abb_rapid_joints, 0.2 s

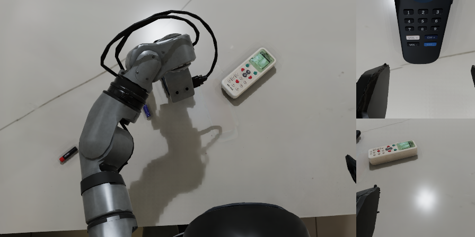R joints 15 -15 -70 -39 24 48 79, 171 -277 136, 88 39 -26, 38 -92 -7, 80. L joints -84 29 -51 39 50 -38 -79, 399 86 66, 38 14 -92, -33 95 2, 63. Camera 107 67 733, 22 -1 -97, -4 -100 0
T_ROB_R: MoveAbsJ [15.4,-15.4,-69.8,-38.9,23.6,48.3,79.1], vmax, fine, tool0;
T_ROB_R: g_MoveTo 79.8;
T_ROB_L: MoveAbsJ [-83.7,29.1,-50.9,38.8,50.1,-38.3,-79.3], vmax, fine, tool0;
T_ROB_L: g_MoveTo 63.2;

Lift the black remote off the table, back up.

T_ROB_L: MoveAbsJ [-83.6,28.8,-51.1,39.5,50.6,-38.4,-78.3], vmax, fine, tool0;
T_ROB_L: g_MoveTo 63.1;
